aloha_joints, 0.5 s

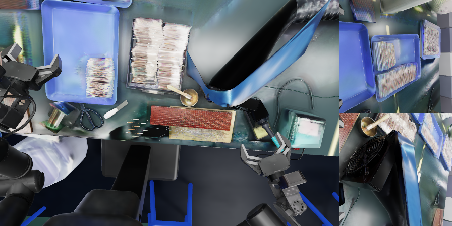R joints 39 -11 -57 -135 -8 37 70, 238 -453 191, 73 34 -60, 42 -91 -1, 107. L joints -1 14 4 -141 28 83 8, 457 209 192, 79 -17 -59, -20 -98 2, 107. Camera 447 -154 797, -25 -2 -97, 7 -100 1
[-0.015, 0.252, 0.073, -2.468, 0.493, 1.444, 0.137, 1.00, 0.688, -0.200, -0.996, -2.350, -0.143, 0.654, 1.222, 1.00]

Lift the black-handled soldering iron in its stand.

[-0.015, 0.252, 0.073, -2.468, 0.493, 1.444, 0.137, 1.00, 0.900, -0.509, -1.136, -1.902, -0.373, 0.315, 1.318, 1.00]
